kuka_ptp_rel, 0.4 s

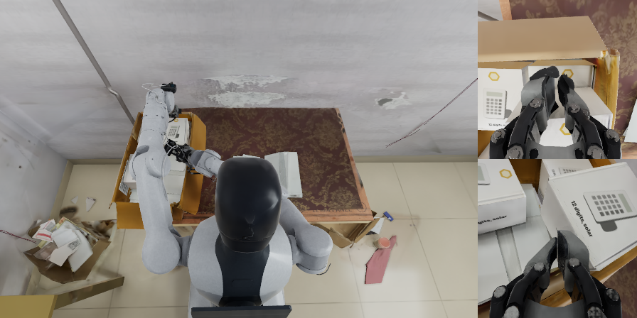R joints 156 105 -151 -73 -64 1 52, 478 294 259, 53 71 -45, 85 -44 30, 0. L joints 152 75 -118 -29 -60 -4 -57, 692 314 266, 45 -2 -89, -5 -100 0, 0. Camera -110 22 1267, 47 -3 -88, -2 -100 2

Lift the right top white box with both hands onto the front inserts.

R: PTP_REL {A1 0.97, A2 1.91, A3 0.02, A4 4.25, A5 0.00, A6 -0.70, A7 -2.01}
